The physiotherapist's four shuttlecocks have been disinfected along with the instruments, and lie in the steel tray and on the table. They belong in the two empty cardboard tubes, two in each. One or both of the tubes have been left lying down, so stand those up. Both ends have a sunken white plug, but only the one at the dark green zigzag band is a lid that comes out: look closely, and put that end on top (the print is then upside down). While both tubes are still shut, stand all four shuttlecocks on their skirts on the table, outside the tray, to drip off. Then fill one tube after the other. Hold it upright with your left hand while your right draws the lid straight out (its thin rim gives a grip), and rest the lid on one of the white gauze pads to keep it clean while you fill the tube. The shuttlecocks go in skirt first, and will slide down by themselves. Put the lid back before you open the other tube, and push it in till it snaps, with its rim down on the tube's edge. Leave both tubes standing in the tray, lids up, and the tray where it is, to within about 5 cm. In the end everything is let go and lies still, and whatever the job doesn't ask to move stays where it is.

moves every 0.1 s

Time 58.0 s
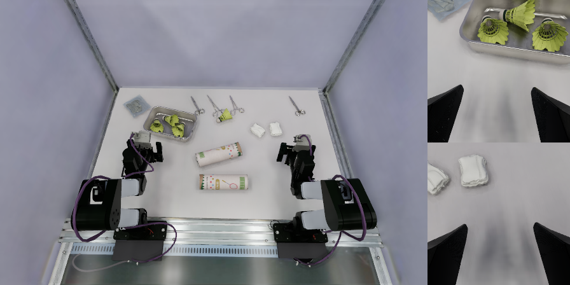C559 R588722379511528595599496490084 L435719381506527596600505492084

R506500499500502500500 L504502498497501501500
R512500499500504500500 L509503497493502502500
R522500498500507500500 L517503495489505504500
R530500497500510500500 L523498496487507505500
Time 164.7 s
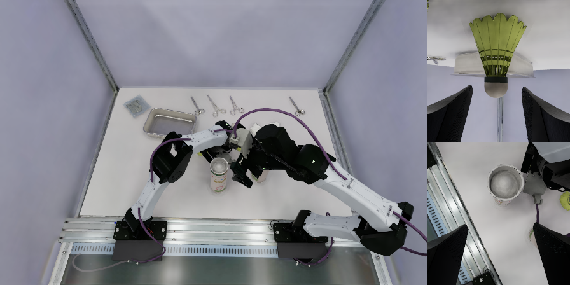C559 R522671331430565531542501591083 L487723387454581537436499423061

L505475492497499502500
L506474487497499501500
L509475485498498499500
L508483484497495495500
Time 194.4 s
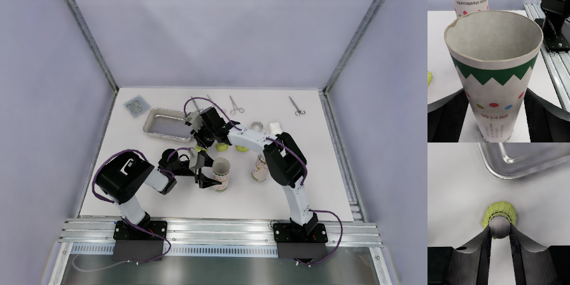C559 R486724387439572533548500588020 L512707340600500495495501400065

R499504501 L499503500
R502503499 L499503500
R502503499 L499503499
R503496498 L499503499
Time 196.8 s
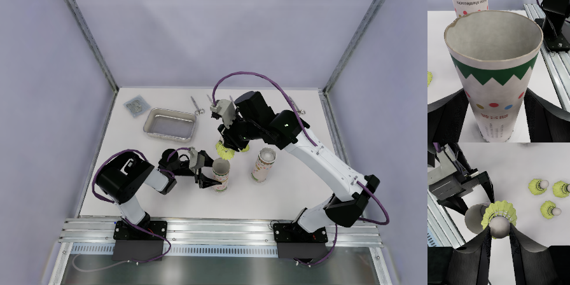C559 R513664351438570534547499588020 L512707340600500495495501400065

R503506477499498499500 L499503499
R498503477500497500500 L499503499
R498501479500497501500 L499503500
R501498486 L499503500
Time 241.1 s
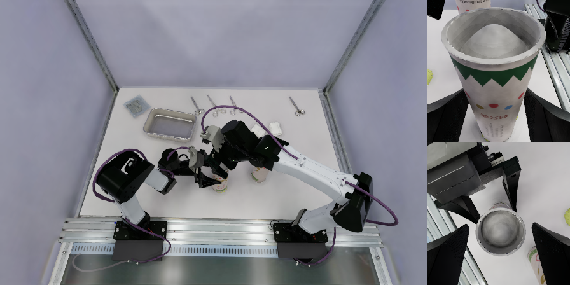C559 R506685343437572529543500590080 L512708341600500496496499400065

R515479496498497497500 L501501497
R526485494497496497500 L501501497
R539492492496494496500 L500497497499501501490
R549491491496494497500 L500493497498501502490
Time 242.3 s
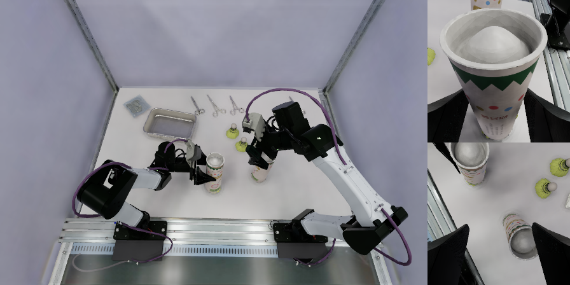C559 R536671346436571530538496592080 L506707344600509501503487401065

R541515490497495501500 L481454525511501492490
R535518490496494501500 L483453525513501492490
R532519490495496501500 L482451526515500492490
R529518490495498502500 L481450525516500492490
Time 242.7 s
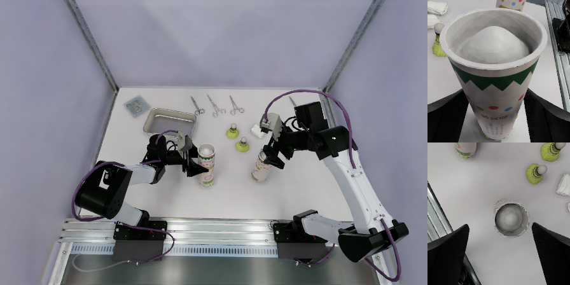C559 R550673347438571532540494591080 L497705353599509510511482402065

R530519491494501503500 L478449530517499493490
R519515489494500503500 L486451522517501493490
R513513490494500503500 L487452522518502494490
R509512491493501504500 L486454522517501495490
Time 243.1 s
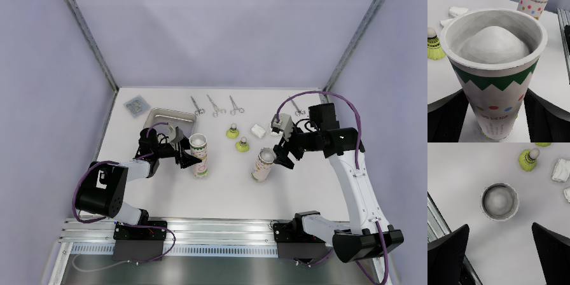C559 R559675348440572535544494589080 L490701361598508517518484403065

R513513493493505504500 L480453529517499496490
R510512493493505504500 L483456526517499496490
R503512491493502504500 L484460525516500497490
R497510489493499505500 L483463525515500497490
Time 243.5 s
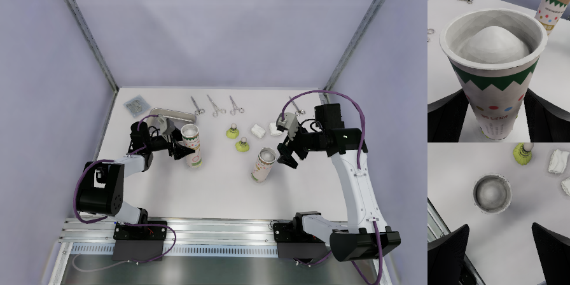C559 R562676349442572537549494587080 L483697369597506525526486404065

R496509489494498505500 L478462532515499498490
R496509489494499505500 L482462526516499498490
R496509490494499504500 L483463526516499499490
R496508491495499504500 L482465525516499499490
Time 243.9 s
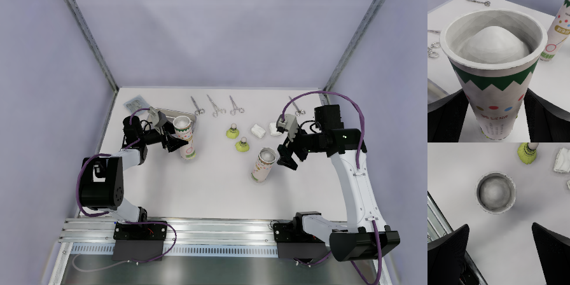C559 R562677348441572535548497587080 L476695378594506532533486407065

R497504493497499503500 L477464532515498500490
R498501496 L482465527516499500490
R499499498 L482464527516499500490
L482466527516499501490
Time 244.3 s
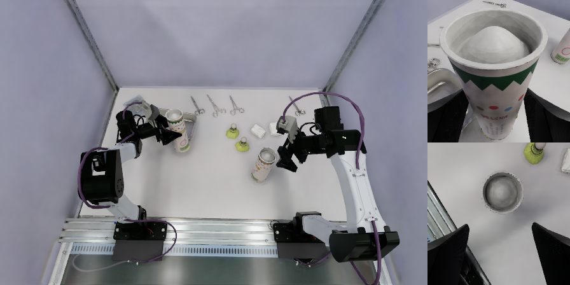C559 R561678346438571533548501588080 L468695387592506540540486410065

L476467533516498501490
L480466528516499501490
L480466528516499502490
L481467528516499502490
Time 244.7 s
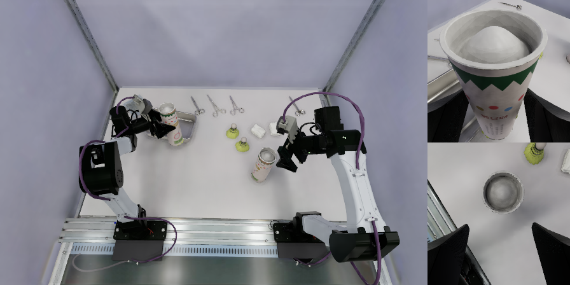C559 R561678346438571532548501588080 L459695396588506546547486413065

L476467534516497502490
L481468527515498502490
L480468528515497503490
L479467531516497503490
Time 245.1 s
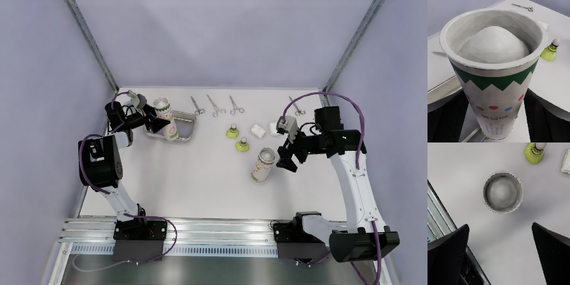C559 R561678346438571532548501588080 L453695404586506551551485415065

L473468538515495504490
L477469531515496504490
L477467531516496504490
L478464532519497505490
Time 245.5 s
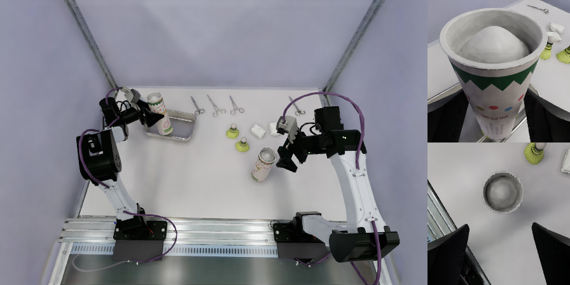C559 R561678346438571532548501588080 L445696411582506556557485419065

L480464532520497505490
L483474527520498505490
L489482520520499506490
L495489514519501505490
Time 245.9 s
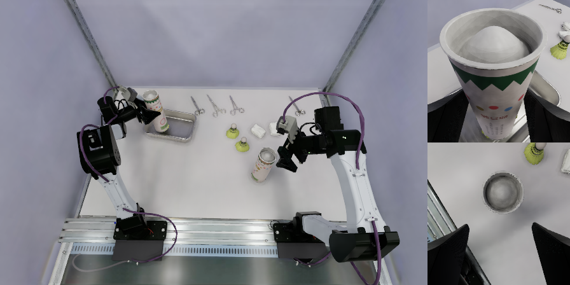C559 R561678346438571532548501588080 L439702418580506560560486422065

L498490511518502505490
L499484509518502505490
L500480507518502505490
L501480505517502505490
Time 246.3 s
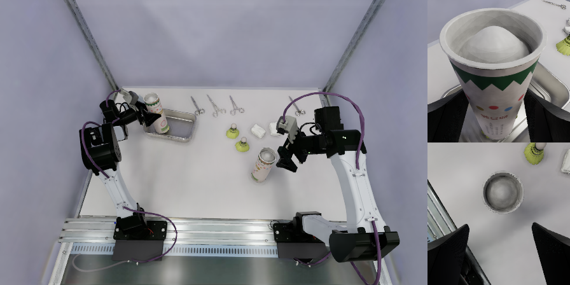C559 R561678346438571532548501588080 L438706419579505560561488421065

L501483505516502504490
L502485504514502504490
L501487505513502504490
L502490504511502503490
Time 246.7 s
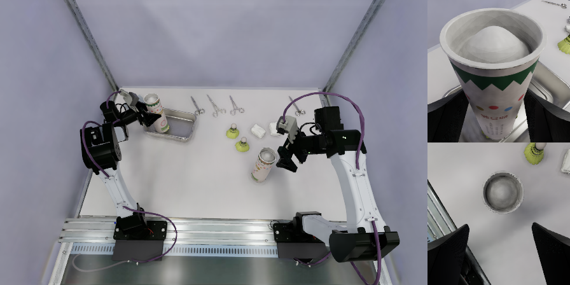C559 R561678346438571532548501588080 L439706419580504560560492420065

L502493503511502503490
L501495503510501503490
L501498503508501502490
L501501502506501502490
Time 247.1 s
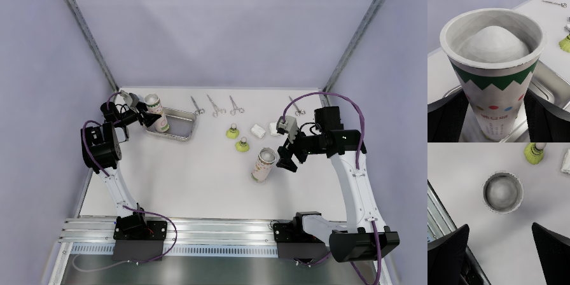C559 R561678346438571532548501588080 L439707420581502559559496419065

L501501503505501502490
L501501502505500502490
L501501502504500501490
L501501502504500501490
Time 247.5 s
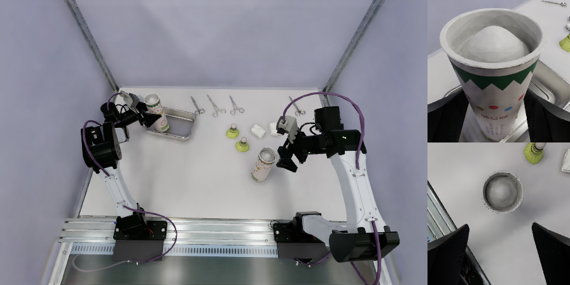C559 R561678346438572533548501588080 L439707420581502559559497419065

L501501503504500501490
L501501502503500501490
L501501502503500501490
L501501502502500501520
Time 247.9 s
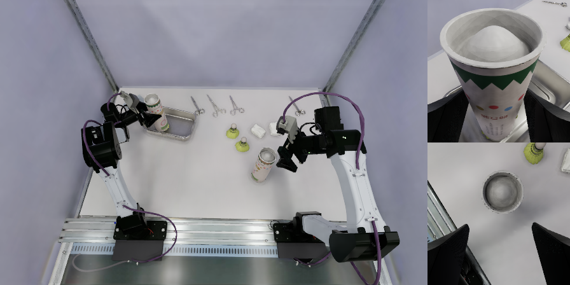C559 R561678346438572533548501588080 L439707420581501559559498419065

L501501502502500501520
L501500502502500501518
L501486502505501502500
L501475503509501503500
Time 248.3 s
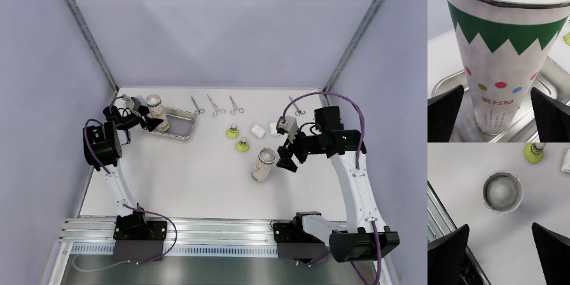C559 R561678346438572533548501588080 L438713420580504560560492421083

L501475502509501502500
L500475502508501502500
L500477502508501502500
L500481501506501501500
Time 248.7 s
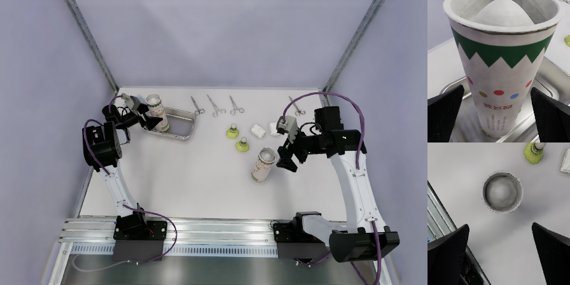C559 R561678346438572533548501588080 L438711420580502560561497420083

L501488501504501501500
L501496500
hold
L501502499
hold
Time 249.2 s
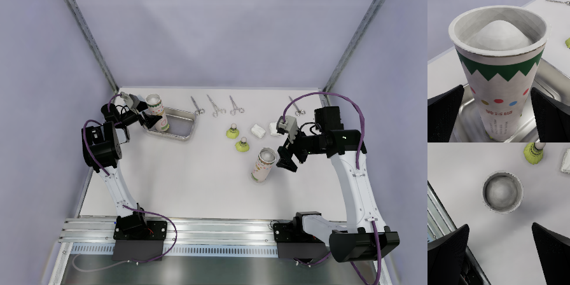C559 R561678346438572533548501588080 L438707421580501560560501420083

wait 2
L500502500
L500502500
L500502500
L500503500
L500502500
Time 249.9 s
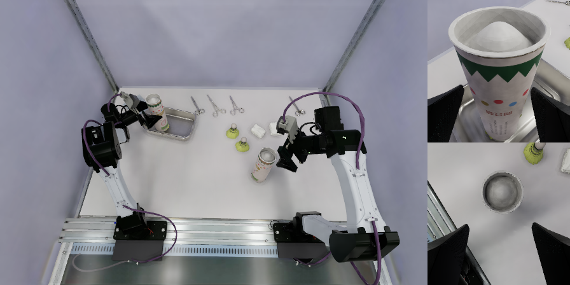C559 R561678346438572533548501588080 L438707421580501560560501420083

L500502500
hold
hold
hold
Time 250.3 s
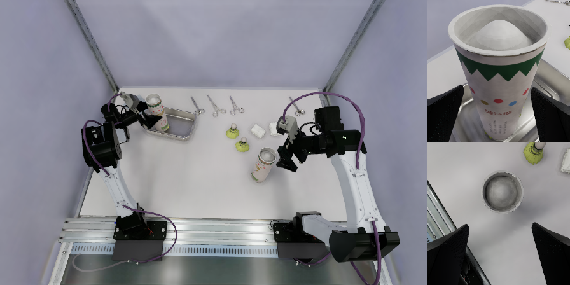C559 R561678346438572533548501588080 L438707420580501560560500420083

hold
L494500495500501500500
L490498489
L482496481500502500500
L475494474
L474493472501498500500
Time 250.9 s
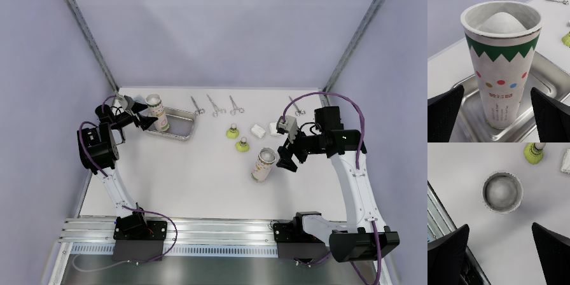C559 R561678346438572533548501588080 L432706417580501560560500420083

L476492473501494500500
L487494472502489500500
L495493469503485501500
L505495465503482501500
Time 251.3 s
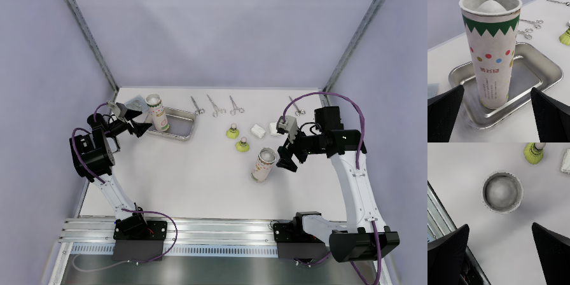C559 R561678346438572533548501588080 L428705408576501565565498424083

L508495464503479501500
L506497472503482501500
L511499475502489501500
L519500477502496500500
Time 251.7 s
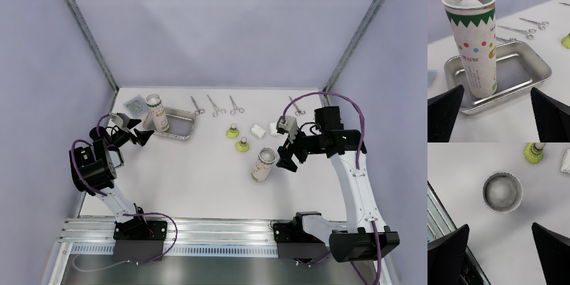C559 R561678346438572533548501588080 L431703397565501576576499435083

L527504473500501500500
L534503474501504500500
L535501477502506501500
L539500481502508501500
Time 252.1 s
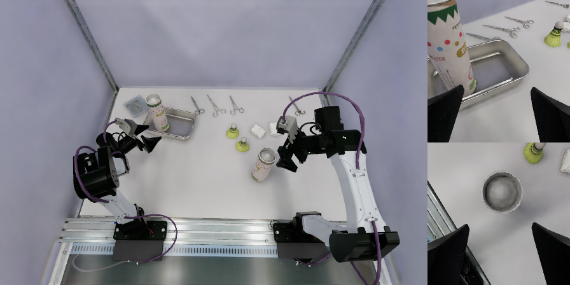C559 R561678346438572533548501588080 L440704389568501573573498432083

L543501483501509500500
L546502484501510500500
L532503488501506500500
L531503488501506500500
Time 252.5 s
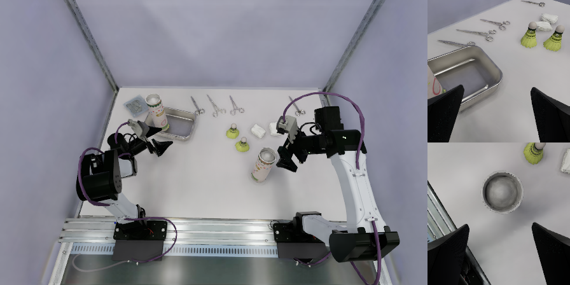C559 R561678346438572533548501588080 L454704384577501563563498423083

L533502488501506500500
L542502486501509500500
L535502487501507500500
L533503488501507500500
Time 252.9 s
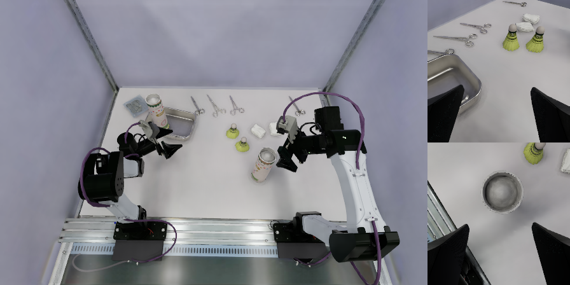C559 R561678346438572533548501588080 L466704381584501554554498416083

L534503487501507500500
L542502485501509500500
L534503487501507500500
L533503488501507500500
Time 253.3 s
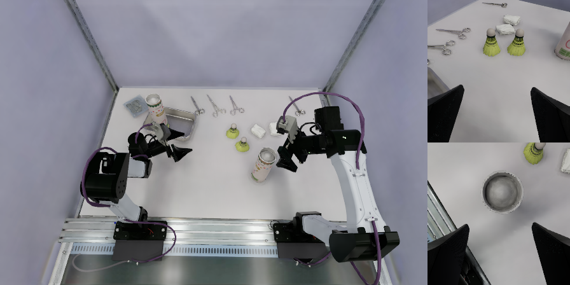C559 R561678346438572533548501588080 L477704377589501545545498411083

L534503489501507500500
L541503487501509500500
L534503491501508500500
L533504493500507500500
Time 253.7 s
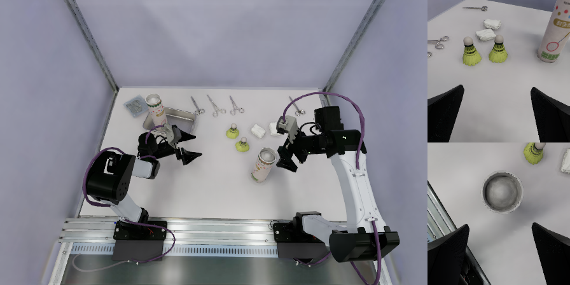C559 R561678346438572533548501588080 L489703371594501534534499406083

L535507493499508501500
L542508489499510501500
L535509491498508501500
L534511491498507501500
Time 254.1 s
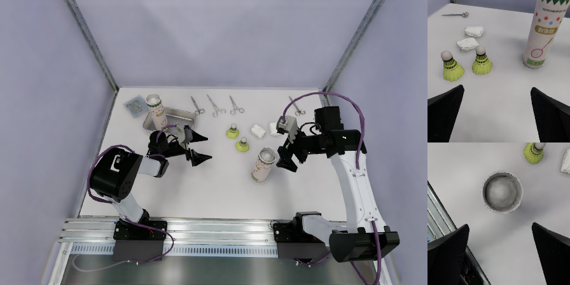C559 R561678346438572533548501588080 L501702368598500522522500402083

L535512491497508502500
L542512488498510502500
L535512491498508502500
L534513490497508502500
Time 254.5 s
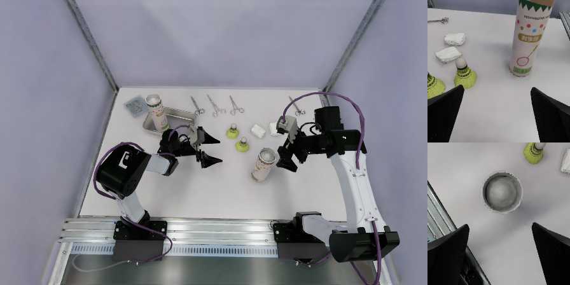C559 R561678346438572533548501588080 L512702364599500510510499401083

L535514490497508502500
L542513487498511502500
L535513489498509502500
L533513490498508502500
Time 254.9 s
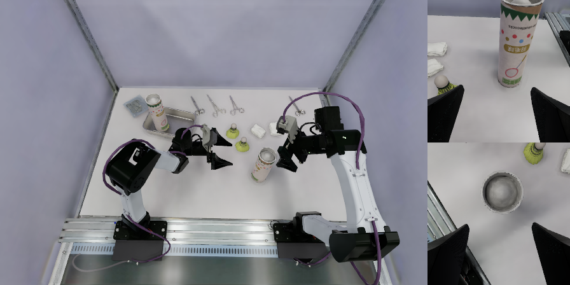C559 R561678346438572533548501588080 L523702360600501499499499400083

L529513491498506502500
L530512491498507502500
L527513491498506502500
L522513493498505502500
